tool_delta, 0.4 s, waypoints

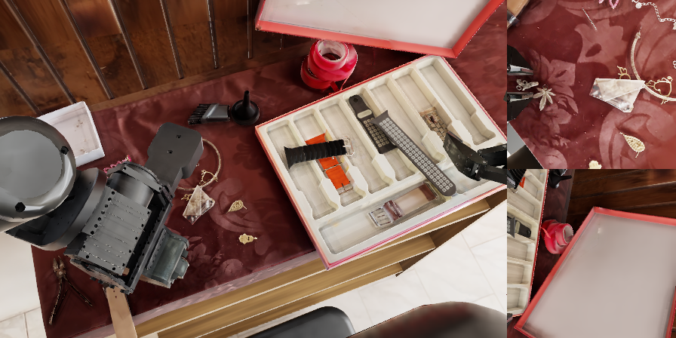R 271 509 311, -59 27 76, 80 2 60, 107. L -120 604 129, 0 100 0, 94 0 -35, 18. Camera 621, 0 91 41, 100 0 0

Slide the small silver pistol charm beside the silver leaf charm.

L500500470500500500530
